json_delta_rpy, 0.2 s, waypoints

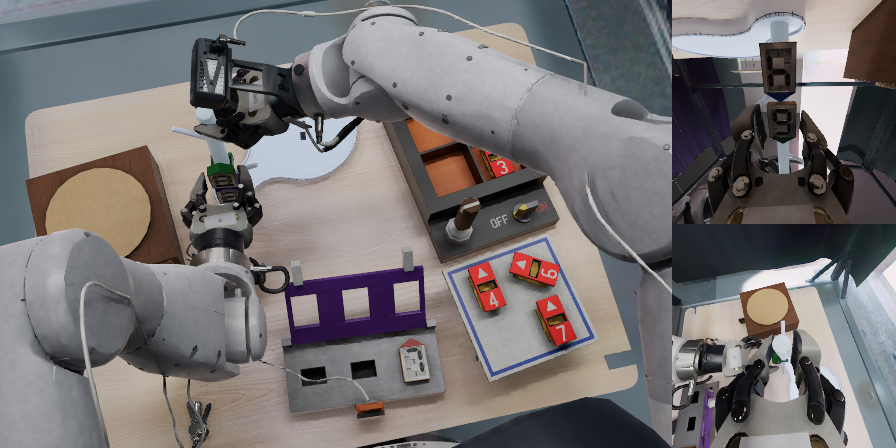R 552 112 243, 17 85 -49, 98 -19 1, 22. L 530 111 114, 92 -11 -38, 12 99 0, 47. Camera 128 39 1029, 32 -7 -95, -21 -98 0

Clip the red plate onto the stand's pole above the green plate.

{"right": {"grip": 0.00}, "left": {"position": {"x": -17.1, "y": 1.8, "z": 3.8}, "rotation": {"roll": 0.0, "pitch": 0.0, "yaw": -0.1}}}
